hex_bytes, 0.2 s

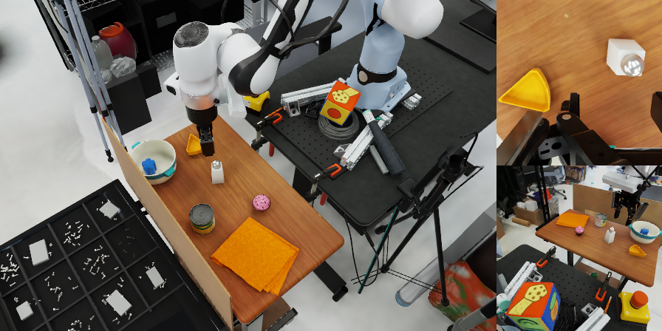R -111 806 664, 1 100 1, 18 1 -98, 62. Camera 939, 0 81 59, 100 0 0

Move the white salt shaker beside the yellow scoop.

84E88B82780C7E98574C9
